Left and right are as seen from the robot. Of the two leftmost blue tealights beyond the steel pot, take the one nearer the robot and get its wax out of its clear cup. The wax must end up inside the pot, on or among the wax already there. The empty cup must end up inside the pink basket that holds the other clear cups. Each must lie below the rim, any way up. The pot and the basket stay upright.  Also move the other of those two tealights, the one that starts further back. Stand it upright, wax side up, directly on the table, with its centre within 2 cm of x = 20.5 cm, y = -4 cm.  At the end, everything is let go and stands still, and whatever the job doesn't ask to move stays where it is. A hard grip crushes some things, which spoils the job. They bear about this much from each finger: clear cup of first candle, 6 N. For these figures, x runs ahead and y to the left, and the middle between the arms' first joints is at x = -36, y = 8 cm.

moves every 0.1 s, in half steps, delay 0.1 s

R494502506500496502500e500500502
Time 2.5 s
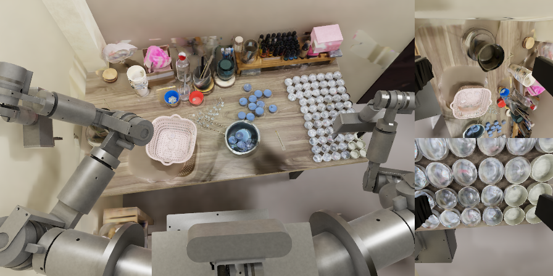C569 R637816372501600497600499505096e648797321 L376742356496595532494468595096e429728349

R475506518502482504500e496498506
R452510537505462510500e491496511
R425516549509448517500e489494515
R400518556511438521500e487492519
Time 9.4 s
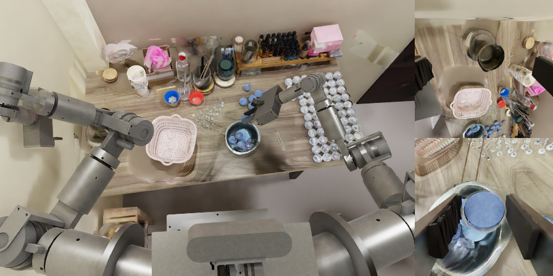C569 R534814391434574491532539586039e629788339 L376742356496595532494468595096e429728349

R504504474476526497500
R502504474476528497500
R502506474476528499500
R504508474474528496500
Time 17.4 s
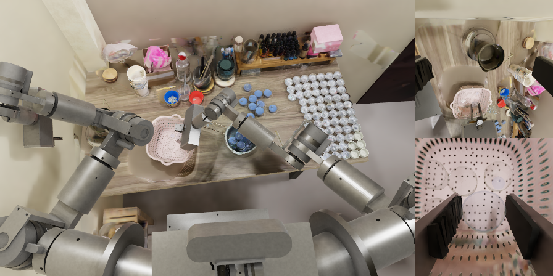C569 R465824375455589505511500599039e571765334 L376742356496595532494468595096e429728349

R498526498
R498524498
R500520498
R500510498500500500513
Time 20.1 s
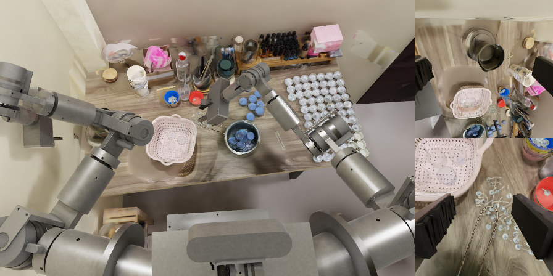C569 R492810397445584500507505600052e593769347 L376742356496595532494468595096e429728349

R695570610505506518500e658550508
R687554594507508514500e644540497
R654540570507508508500e615524493
R596522540506504504500e571514492
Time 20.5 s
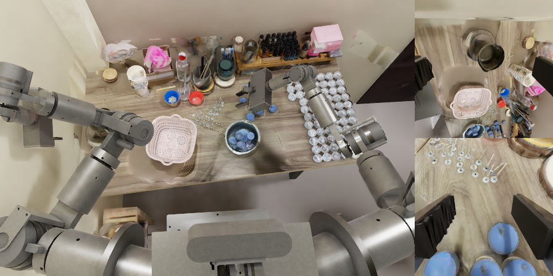C569 R531823419435576505510502600052e623779349 L376742356496595532494468595096e429728349

R535508512e526506496
R506502502
hold
hold
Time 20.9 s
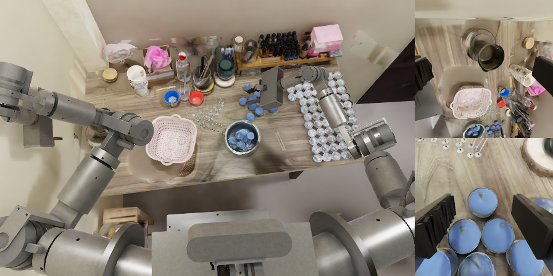C569 R539825422434575507511500599052e630780349 L376742356496595532494468595096e429728349

hold
R494508500
R488518501500496500500
R486520499
R484518499500496502500
R490512499
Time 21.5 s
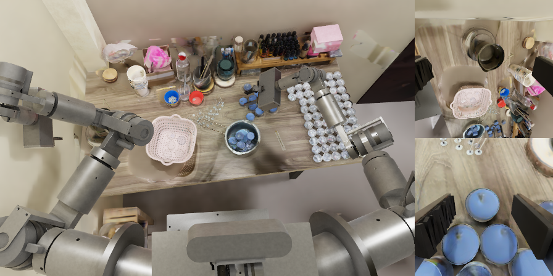C569 R537829422433574506509500600052e628780349 L376742356496595532494468595096e429728349

R492508500
R490514499
R492512500
R492510500
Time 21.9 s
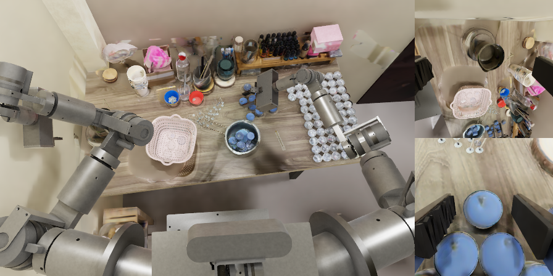C569 R535831422433574505508500600052e626780349 L376742356496595532494468595096e429728349

R492510500
R494508500
R494506500
R496504500500500500482
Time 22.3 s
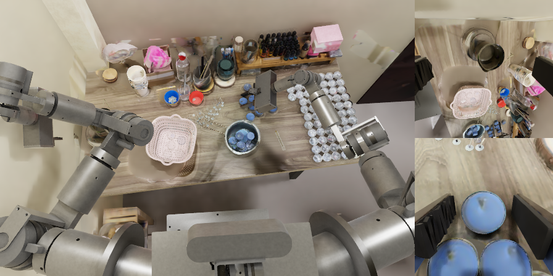C569 R534833422433574505508500600052e624780349 L376742356496595532494468595096e429728349

R500500500500500500482
R500500500500500500495
hold
hold
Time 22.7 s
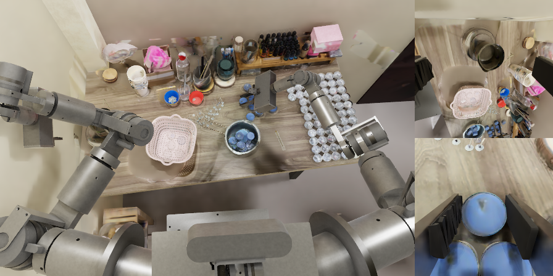C569 R534834422433574505508500600038e624779349 L376742356496595532494468595096e429728349

hold
R500492500500500500506
R500484500
R500472500e496500500
R500462500e496498500
R498476502
